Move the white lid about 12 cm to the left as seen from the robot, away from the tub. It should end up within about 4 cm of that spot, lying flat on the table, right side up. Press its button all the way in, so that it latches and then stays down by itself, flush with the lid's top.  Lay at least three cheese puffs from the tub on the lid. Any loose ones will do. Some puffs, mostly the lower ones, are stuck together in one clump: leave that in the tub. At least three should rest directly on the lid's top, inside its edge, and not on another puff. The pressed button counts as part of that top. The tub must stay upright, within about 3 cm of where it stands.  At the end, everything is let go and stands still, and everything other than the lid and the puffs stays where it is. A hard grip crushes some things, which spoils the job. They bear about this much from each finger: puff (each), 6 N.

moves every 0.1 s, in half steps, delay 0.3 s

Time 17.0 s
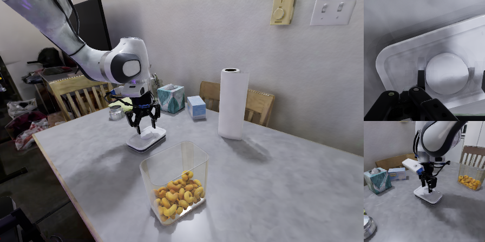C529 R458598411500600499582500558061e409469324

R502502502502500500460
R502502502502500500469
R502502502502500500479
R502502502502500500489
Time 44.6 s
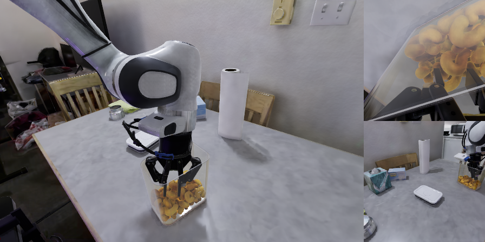C529 R489596331488597477599514509031e416456302

R499492496
R497492496
R499492496
R499492496
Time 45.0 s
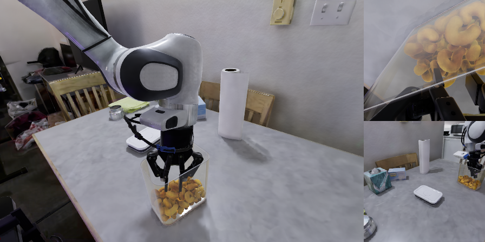C529 R490594331488597477599514509031e415456302

R496492497
R496494497
R496498497
R497500496
R497502496
R497502496
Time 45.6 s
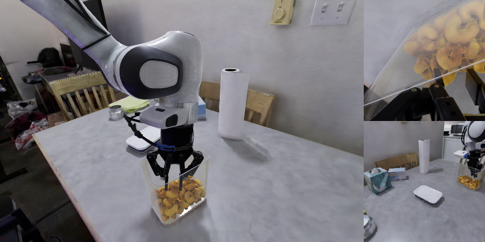C529 R490593331488597477599514509031e415455302

hold
hold
hold
hold
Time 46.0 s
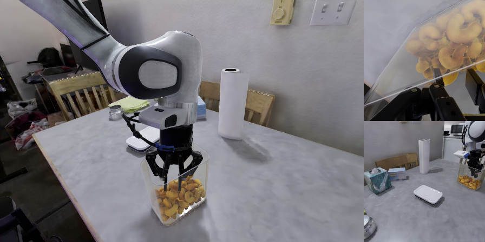C529 R489593331488597477599514509031e415455301

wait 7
R502508502500498498505
R502514500500498500505
R502520500
R504524501500496502500
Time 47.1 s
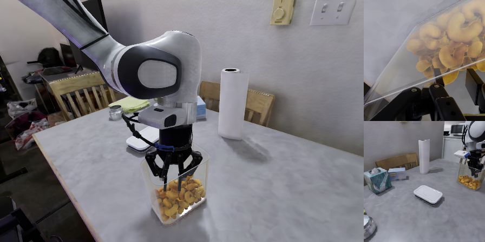C529 R489593331489597477599514509033e415455301

R506528501
R508526503
R508522503
R508518503
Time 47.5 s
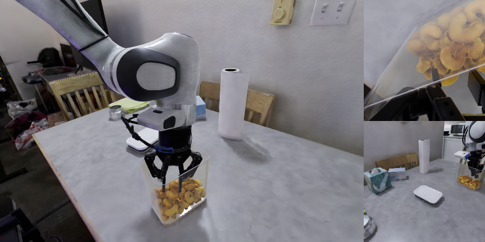C529 R489594330489597477599514510036e415455301

R508514503
R508512503
R508512503
R508510503
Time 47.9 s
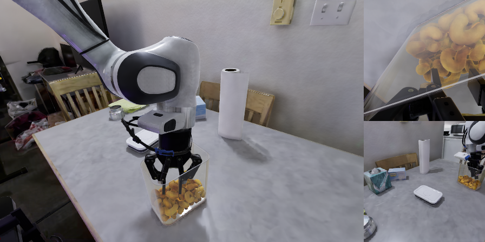C529 R489595330489597477598514511036e415456302

R507506505
R507502505
R506498503
hold
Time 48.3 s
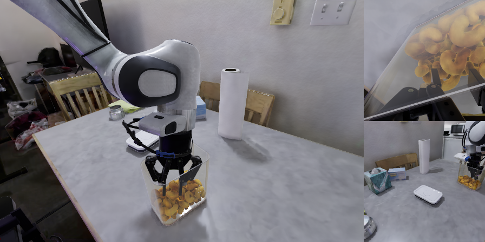C529 R489597330489597476598514512036e416456303

hold
R496498499
R494498501
R494498501
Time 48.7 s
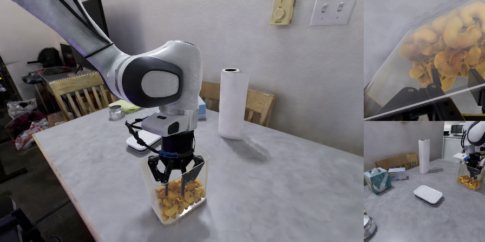C529 R491597330489597477598514512036e417457303

R494498501
R494498501
R494498501
R494498501
R496498499
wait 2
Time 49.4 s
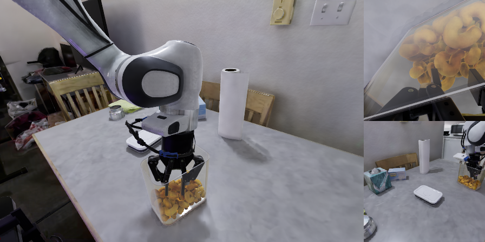C529 R490597331489597476598514512036e417457303

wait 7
R498504500
R500508500
R498514498
R498520498
R497524496
R497528496
R495528493
R497528496
R497524496
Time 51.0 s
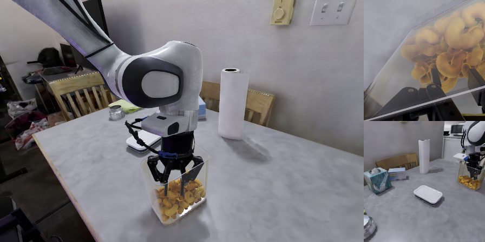C529 R490598330488596477598515511036e417457303

R497522496
R498520498
R500518498
R502518498
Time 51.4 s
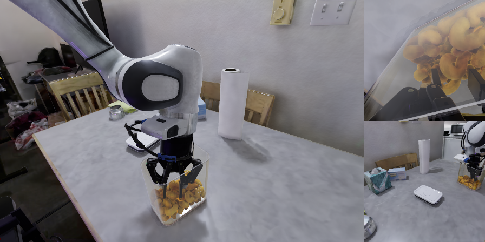C529 R489599330487596476598516511036e417458303

R502518498
R502518498
R502516498
R502512500
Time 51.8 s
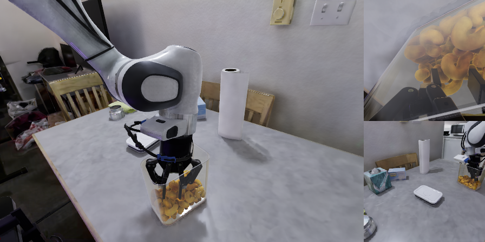C529 R489599330487596476598516511036e417458303

R502506500
hold
hold
hold
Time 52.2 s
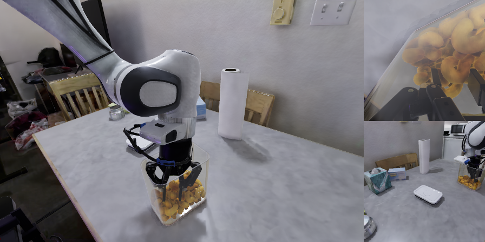C529 R489601329488597477598515511036e418458304

hold
hold
R502498500500498500495
R502498500500498500495
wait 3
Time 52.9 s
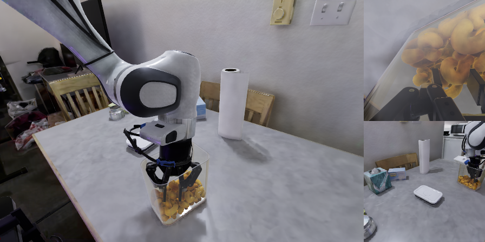C529 R489601330489597477598514512031e418458304

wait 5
R498496498
R495492495
R495488495
R495482493
R495476495
R497470496
R498466498
R498462500
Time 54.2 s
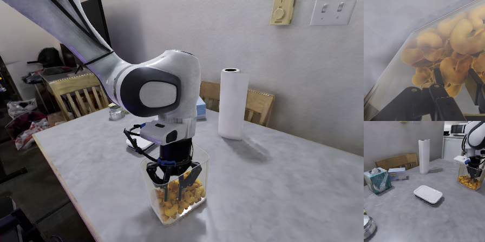C529 R489601330489597477598514512031e417458303

R500460502
R503458504
R502466502
R498476500
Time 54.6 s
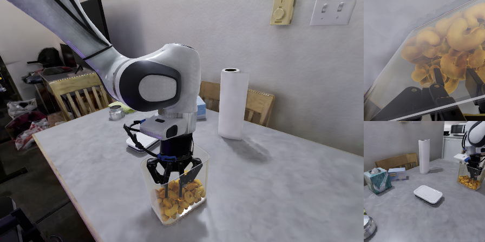C529 R490597331489597478598514512031e416457302

R496486497
R495490495
R495492495
R495492495
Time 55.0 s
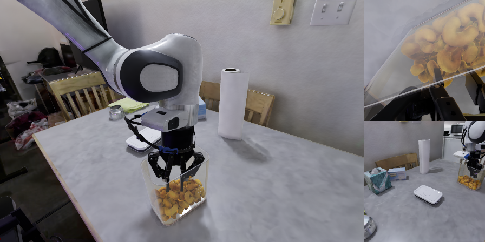C529 R491594331489597478598514512031e416456302

R496492497
R498492498
R500494498
R500496498
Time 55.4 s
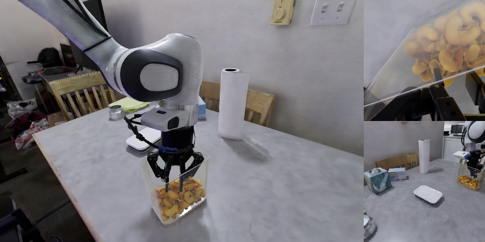C529 R490594331488597477598515512031e415456302

hold
hold
hold
hold
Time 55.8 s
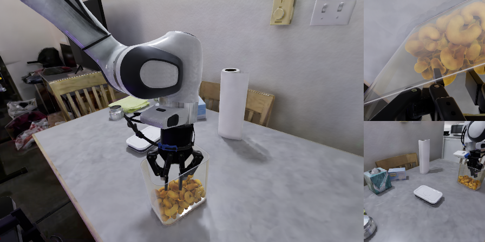C529 R490593331488597477598515512031e415455302

R498480498
R499460496
R497426496
R495400495
R495388495
R493388495
R496410499503500496506
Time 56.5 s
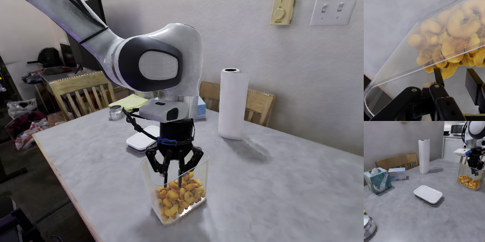C529 R490586331488596476598515512031e412453299

R500434502504498497506
R507462509513488490500
R512480514522478483500
R516492518529472478500
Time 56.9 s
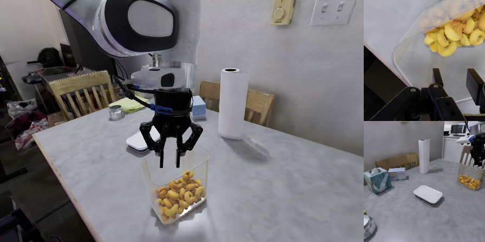C529 R489570331489597478598514512037e406447294

R516498518534470474500
R507500511527478481500
R504498513526480483500
R506496517528482484500
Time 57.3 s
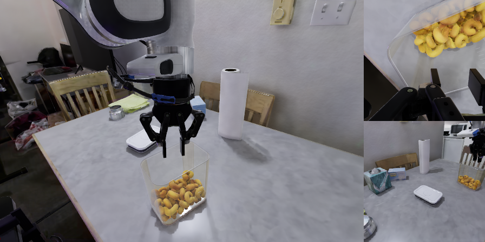C529 R493567333500599486597504525037e402445291

R508496519528482484500
R508498517528482484500
R508496517528482486500
R508496517526482485500
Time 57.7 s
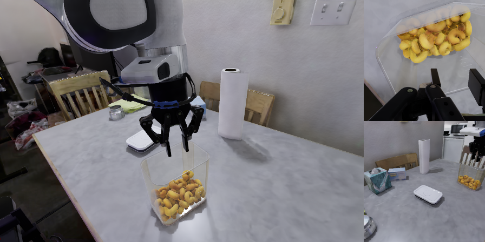C529 R495567335509600497593493535037e399443287

R506496515524486487500
R503496510517492490500
R499498508511496493500
R497498506509500495500
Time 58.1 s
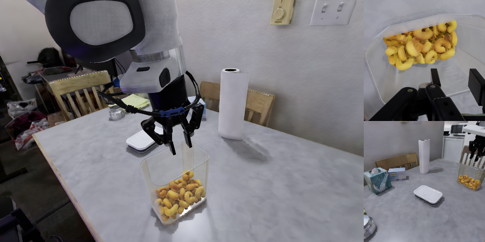C529 R497566337514599509589483543037e398442286

R497498506509502495500
R497498504506502497500
R497500504506502497500
R498500502506502497500
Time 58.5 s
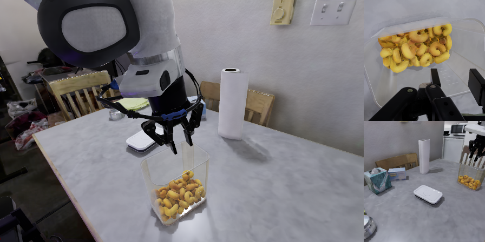C529 R497566338516598511588481544037e398441285

hold
hold
hold
hold
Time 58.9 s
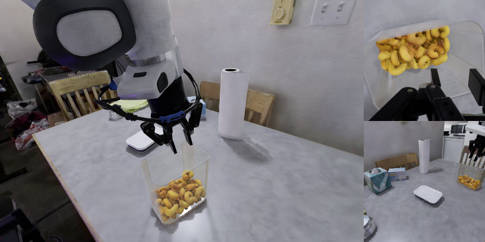C529 R497566338517598514588478543037e397441284

hold
hold
hold
R512518504502496498490
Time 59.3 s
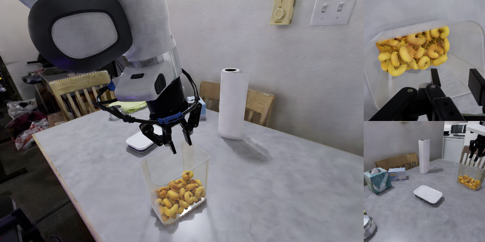C529 R496566338518597515588478542037e397441284

R521534507505492495490
R525564507505490495493
R527592506503492494500
R522584505501494496500
R518592504
R514588504
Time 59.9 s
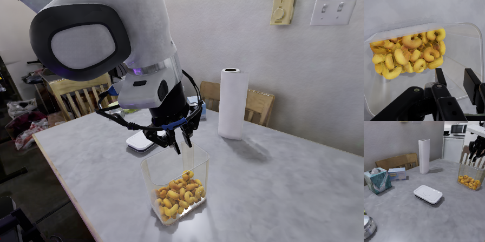C529 R498570339520596519585474545027e400442286

R514580504
R514574504
R513564506
R515556508
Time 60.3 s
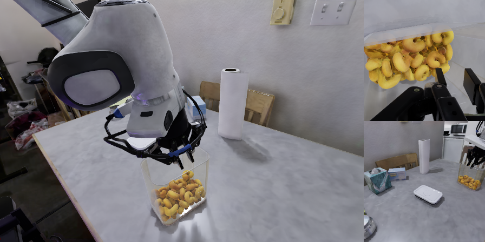C529 R499582338520596519585473546027e406446291

R517548508
R517538510
R519534511
R519532511
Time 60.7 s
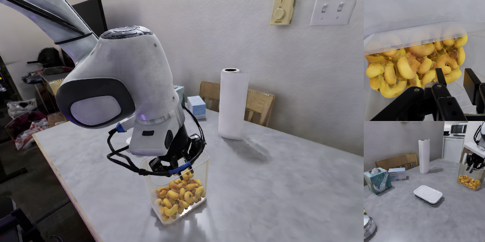C529 R498589338520596519585473546027e410449293

R519532511
R519534511
R517532510
R517526510
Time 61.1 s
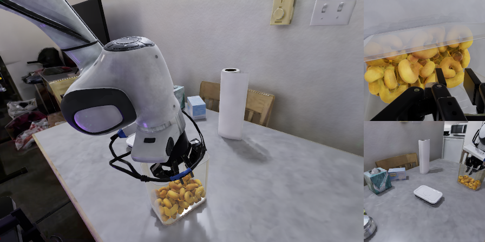C529 R498592338520596519585473546027e413451294

R517520510
R517516510
R515514510
R513514510
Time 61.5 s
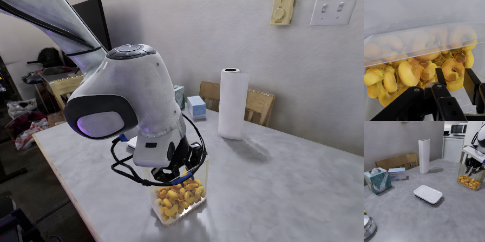C529 R499594338520596519585473546027e414452295

R509512505
R506508503
hold
hold
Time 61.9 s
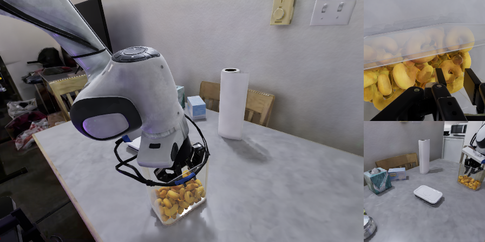C529 R500596339520596519584473546027e416453296

R496496499
R496494499
R496496499
R496496499
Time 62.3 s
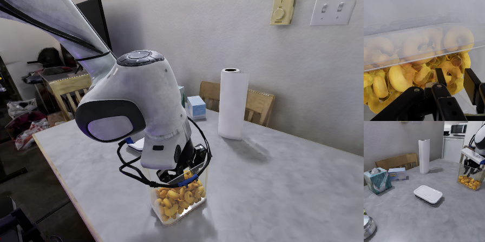C529 R501596340520596519584473546027e417454296

R496496499
R496496499
R496496499
R496496497
R496496497
R496496497
R496496497
R496496497
R494498497
R494500497
R494500497
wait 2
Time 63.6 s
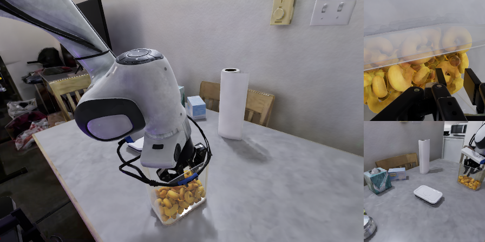C529 R501596339520596519584473546027e416454296

hold
hold
hold
R504506503
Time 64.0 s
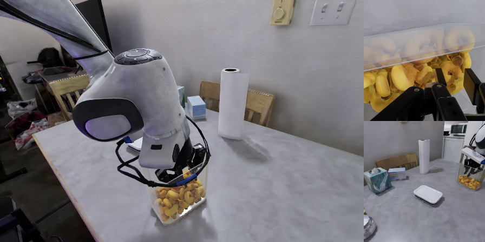C529 R500596339520596519584473546027e416454296

R508512503
R509518505
R509524505
R509528505
R509530505
R510528503
R512526502
R512522502
R510520499
R512518502
